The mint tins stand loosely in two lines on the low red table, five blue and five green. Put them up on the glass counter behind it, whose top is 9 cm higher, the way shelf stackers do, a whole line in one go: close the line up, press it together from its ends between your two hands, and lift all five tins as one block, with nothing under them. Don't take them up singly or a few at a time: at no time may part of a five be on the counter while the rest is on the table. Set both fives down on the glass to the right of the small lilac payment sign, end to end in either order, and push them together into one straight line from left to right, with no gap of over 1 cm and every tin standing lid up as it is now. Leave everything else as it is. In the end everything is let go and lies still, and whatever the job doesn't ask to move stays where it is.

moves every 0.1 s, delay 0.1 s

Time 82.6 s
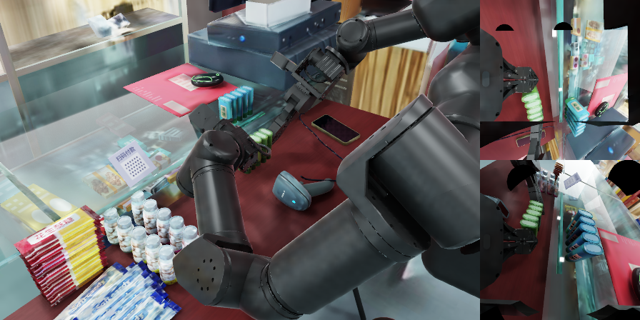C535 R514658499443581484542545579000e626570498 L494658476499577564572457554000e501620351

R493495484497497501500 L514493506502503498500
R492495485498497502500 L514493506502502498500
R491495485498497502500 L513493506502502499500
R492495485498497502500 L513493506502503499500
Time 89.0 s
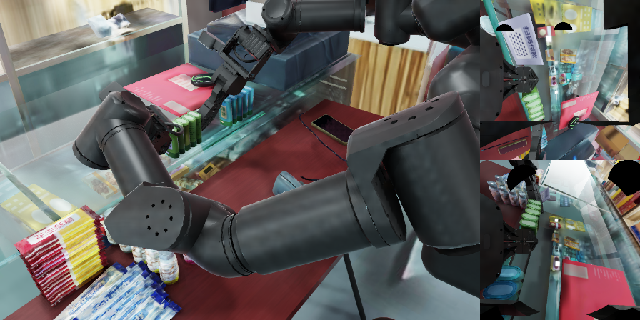C535 R468643495444581483541545579000e580567485 L450643471497576564571456555000e484597355

R494497480497497501500 L513497507501502498500
R494497481498497501500 L513497507501502499500
R494497481498497501500 L513497507502503499500
R494497481497497502500 L513497508502503498500
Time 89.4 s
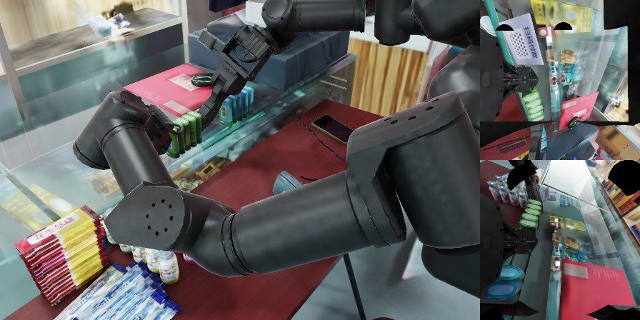C535 R469643495444581483541545579000e580567485 L450643471497577564571457555000e484597356

R494497481497497502500 L513497507502503498500
R494497481497497501500 L513497507501503498500
R494497481497497501500 L513497507501503499500
R493497481497496501500 L513497507502502499500
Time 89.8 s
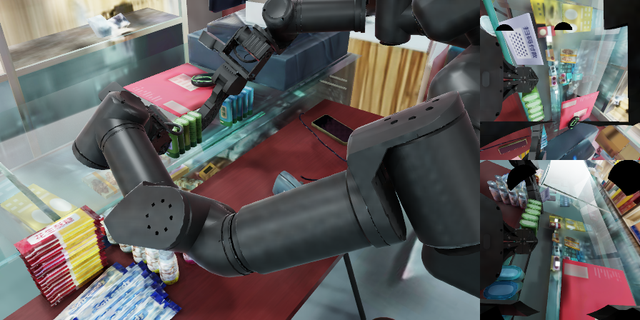C535 R469643495443581483541545579000e580567485 L450643471497577564571456555000e484597356

R493497481498496501500 L513497507502502499500
R493497481498497501500 L513497507501503498500
R493497481498497501500 L513497507501503498500
R494497481498497502500 L513497507501503498500
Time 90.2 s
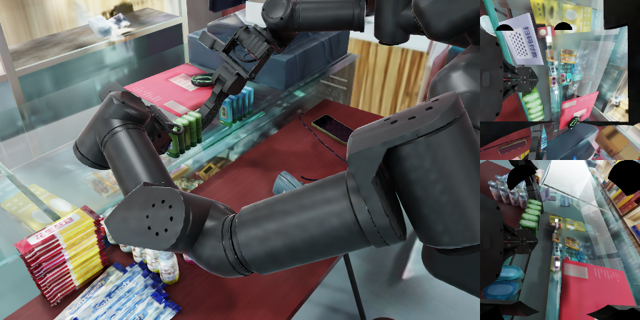C535 R469643495444581483541545579000e579567485 L450643471497577564571457555000e484597356

R494497481497497502500 L513497507502503498500
R494497481497497501500 L514497507502503498500
R494497481497497501500 L514497507502503499500
R493497481498497501500 L513497507501503499500
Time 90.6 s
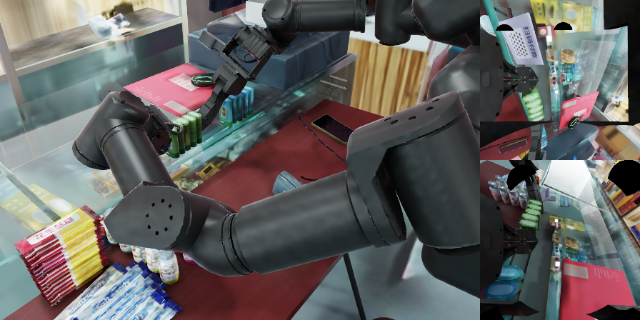C535 R469643495443581483540545579000e580567485 L450643471497576564571456555000e484597356

R493497481498497501500 L513497507501503499500
R493497481497497501500 L513497507501502498500
R493497481497497501500 L513497507502502498500
R494497481498497501500 L513497507502503498500
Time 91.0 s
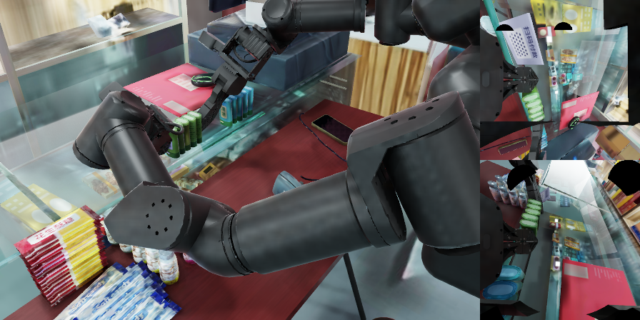C535 R469643495444581483541545579000e580567485 L450643471497577564571456555000e484597356

R494497481498497501500 L513497507502503499500
R494497480497497502500 L513497507501503499500
R494497480497497502500 L513497507501503499500
R494497480497497501500 L513497507501503499500
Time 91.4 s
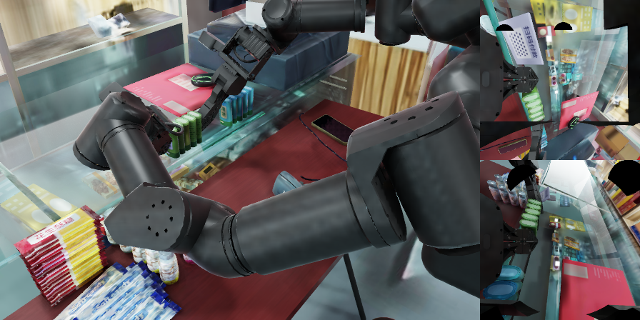C535 R469643495443581483541545580000e580567485 L450643471497576564571456555000e484597356

R494497481497497501500 L513497507501503498500
R494497481497497501500 L513497507501503498500
R493497481497496501500 L513497507502502499500
R493497481498497501500 L513497507502502499500
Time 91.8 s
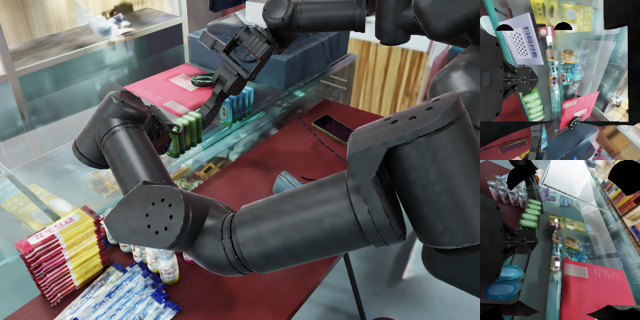C535 R469643495443581483541546579000e580567485 L450643471497577564571457555000e484597356

R493497481498497501500 L513497507502503498500
R494496480497497502500 L513497507501503498500
R494496480497497502500 L513497507501503498500
R494497481497497501500 L513497507501503498500
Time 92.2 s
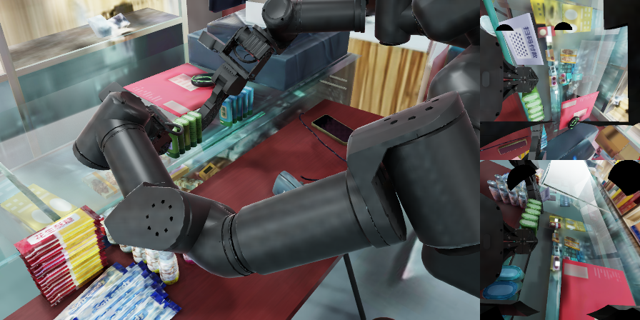C535 R469643495443581483541545580000e580567485 L450643471497577564571456555000e484597356

R494497481497497501500 L513497507502503498500
R493496481497497501500 L513497507502503499500
R493496481498497501500 L513497507502502499500
R496497490498497501500 L507498504501502499500
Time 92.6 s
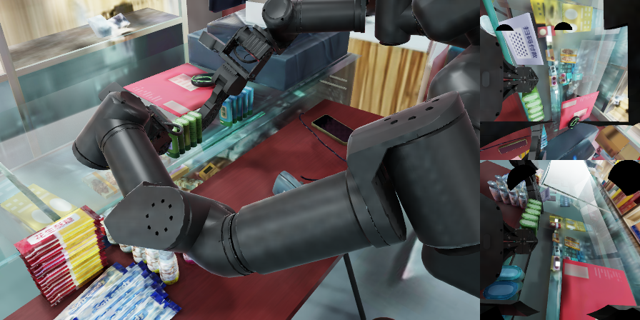C535 R469643495444581483541545579000e580567485 L450643471497576564571456555000e484597356

R498498498497497502500 L502499501501503498500
R499498500498497501500 L499499499
R500499501 L497499497
R506496496 L497500497
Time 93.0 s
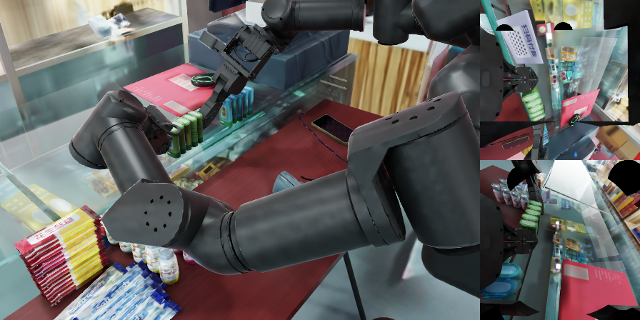C535 R469643495443580479538548579000e580567485 L450643471500576566572454553000e483596356

R512495490 L498501498
R521489481
R529486474
R537484476
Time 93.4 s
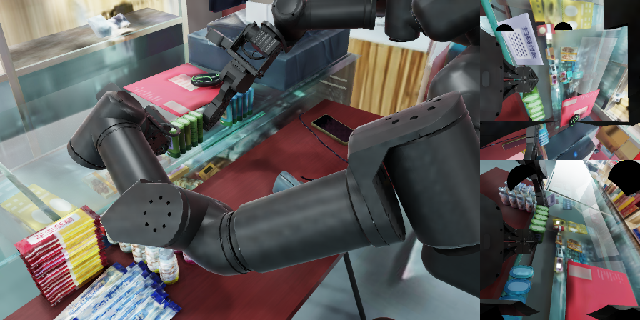C535 R475640490444580480538547580000e589567490 L450643471500576565572454553000e483596355

R541484479500500501500e553510517
R544490507501501503500e553510513
R544497529501500504500
R545502546503502503500
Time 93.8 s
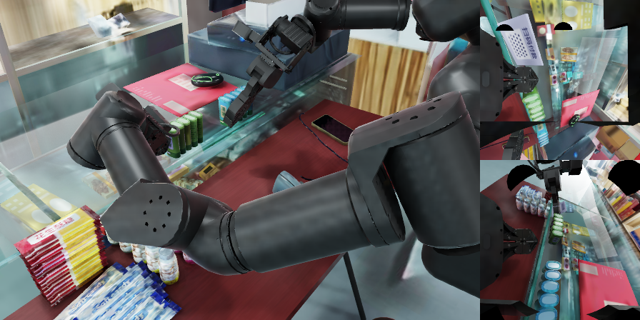C535 R492634488441578481537547580000e609569497 L450643471500576565572454553000e483596355

R543501546503502503500
R543502546503501503500
R543502547503501503500
R539503547502502502500
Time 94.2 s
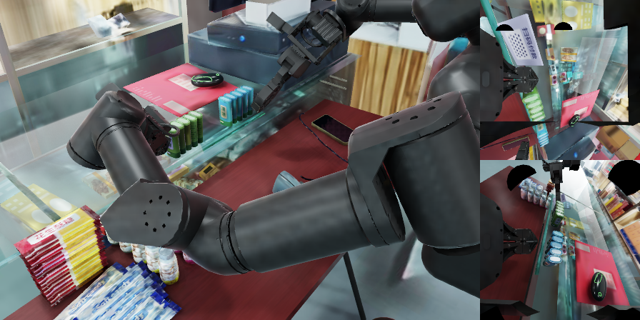C535 R509634508437576485535546582000e626568498 L450643471500576565572454553000e483596355

R535505549502502502500e521503497
R506510542e493510500
R480516533500502501500
R463516518
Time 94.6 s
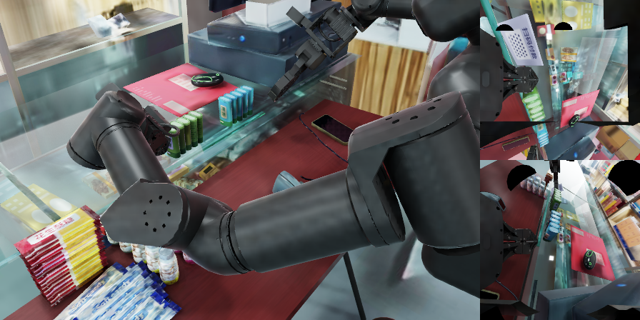C535 R517637527434575489536544582000e630569498 L450643471500576565572454553000e483596355

R464516517
R472510513
R481507508
R491503504
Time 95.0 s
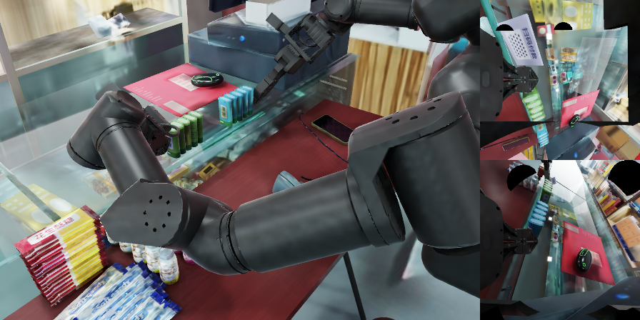C535 R505643533434574488536545582000e614571497 L450643471500576565572454553000e483596355

R496501500
hold
hold
R499500498
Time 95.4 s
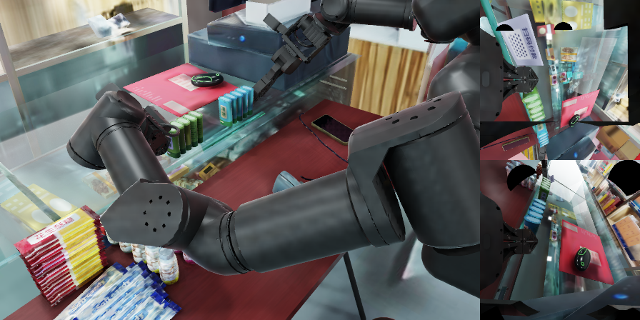C535 R504643534434574489536545582000e611571497 L450643471500576565572454553000e483596355

R499500498
R499500498
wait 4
R497500497 L502500502
R494500494 L504500505
R491500489 L507499508501501500500
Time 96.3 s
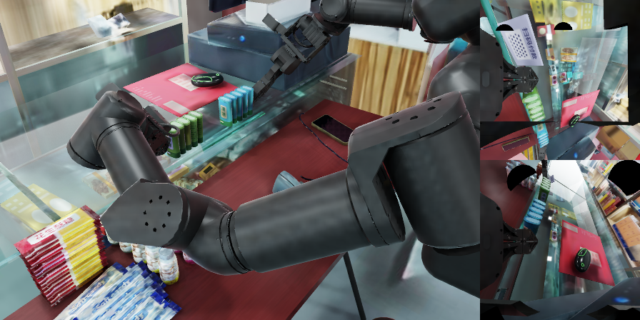C535 R503643533434574489536545582000e610571497 L450643471500576565572455553000e483596356

R490501487 L508499509
R488501486 L508500510501501499500
R488500486499499501500 L509500511
R488499485 L508499510501502500500
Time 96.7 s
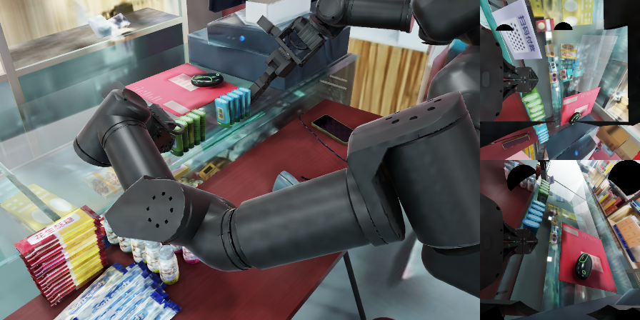C535 R498643528434574488536545582000e609572496 L453643475501575566572454551000e484596358

R488500487 L508499510
R488500487 L508499509
R489500487499500501500 L508500509500501499500
R492500490 L506500507
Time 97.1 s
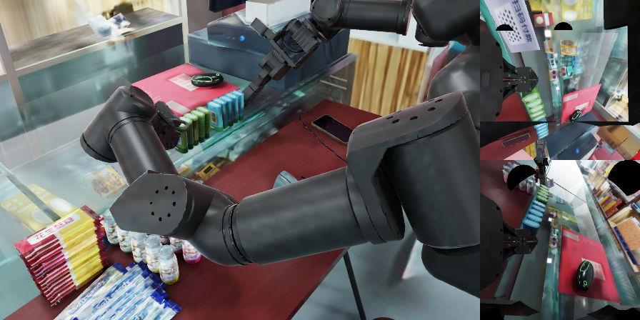C535 R494643524434574488536545582000e608573496 L455643478502575566573453550000e485596360

R494501493 L505499505
R497500497 L503499503
R498500497 L503499503
R498500497 L503499503
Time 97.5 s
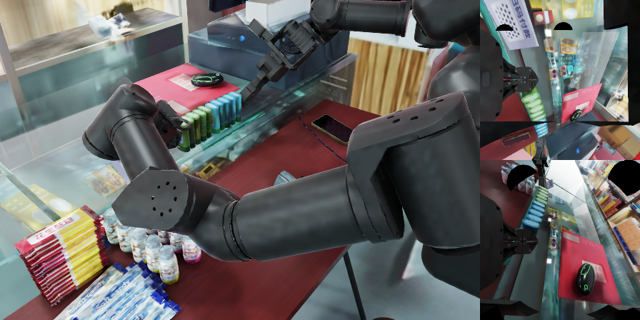C535 R493643522434574488536545582000e607574496 L456643479503575566573454550000e485595361

R498499497 L504499502
R498499497 L504498502
R498500497 L504498502
R498500497 L504499502
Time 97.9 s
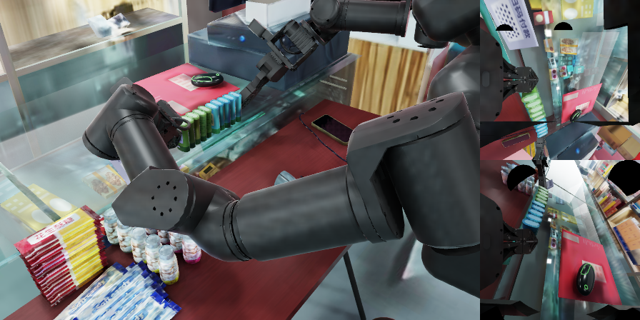C535 R493643522434574488536546581000e607574496 L456643479502575566573454550000e485595361

R498499497 L503499502
R499499497 L503499502
R502500501 L499499498
R504500505 L496500495
R513494503 L501494489
R521487501 L506488483
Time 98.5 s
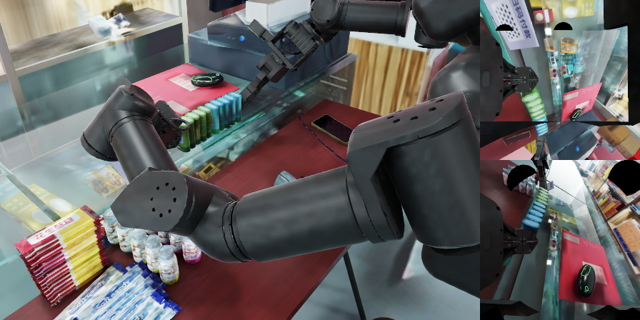C535 R493643521433573486534547581000e609573496 L457642478504575567573452549000e485596360

R533477497 L512479473
R541472493 L517473466
R544468490501501500540 L520468463501500501540
R543467487501501500540 L522467463501500501540
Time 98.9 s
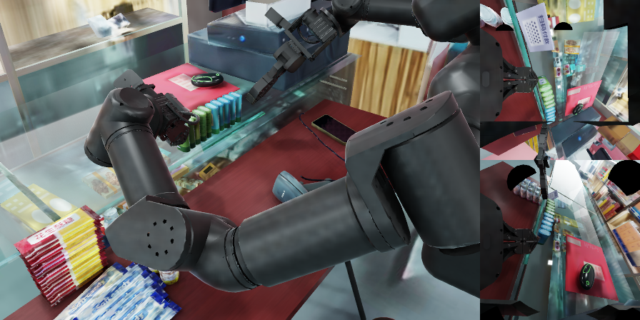C535 R506633517433573486535547581004e623571498 L464632467504575566573452549004e484601350

R536473489501501500540 L516474469500500501540
R528478493501501500540 L512480476500500501540
R516490499501501499540e514499498 L504491487499499501540
R507497505501501499540e504503499 L498499495499499501540e502503500
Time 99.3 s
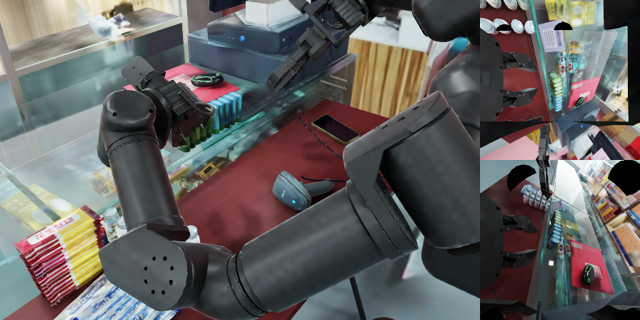C535 R517622511433573486534547581056e637567497 L471622456505574567573452548056e484604341

R503501504500501500540 L497502498499499501540
R503502505501501500532 L497502499500499500532
R503502506501501499519 L496502498500499500520
R503501506501501499508 L496501498499499501509
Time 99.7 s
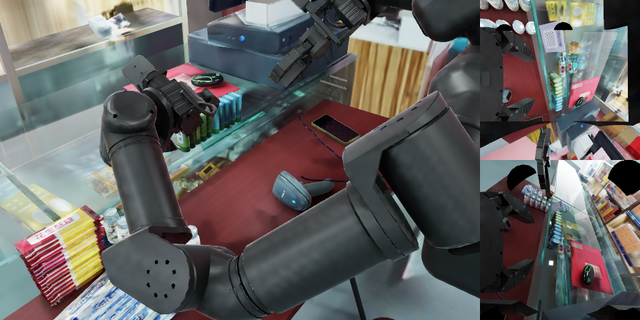C535 R518622511433573486534547581103e638567497 L472621456504574567573452549102e485605341

R501500504 L497501499
hold
hold
hold
R504503495502497500460
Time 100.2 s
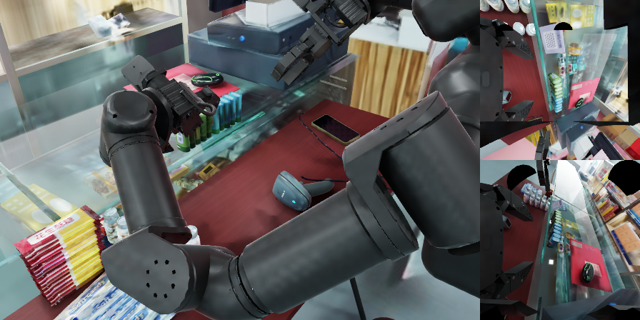C535 R519622512433573487535546581108e638567497 L471622455503575566573453549108e485605341

R508506490504493499460
R515512478508487498463
R520516470511482498478
R524519464512479497493
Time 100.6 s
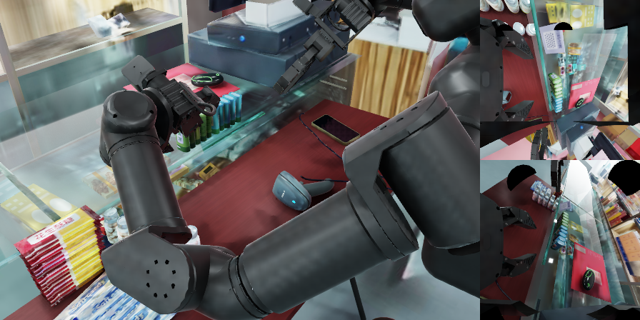C535 R522625506436575485524538590070e641567496 L471622455503575566573453549108e485605341

R526520463513478497500
R526520461514478497500
R527521461514478497500
R526520460513477497500
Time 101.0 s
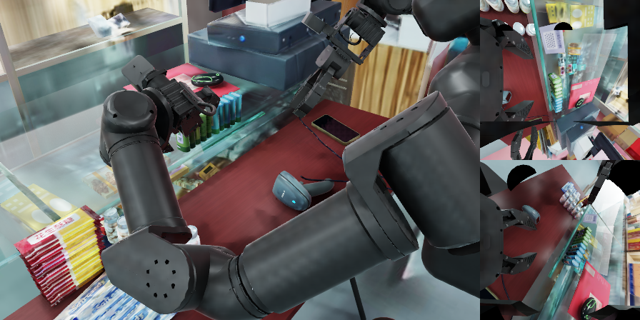C535 R532632492444581482494518598066e648565494 L471622455503575566573453550108e485605341

R526520461513477497500
R526520460513477497500
R526520460513478497500
R525519463512479497500
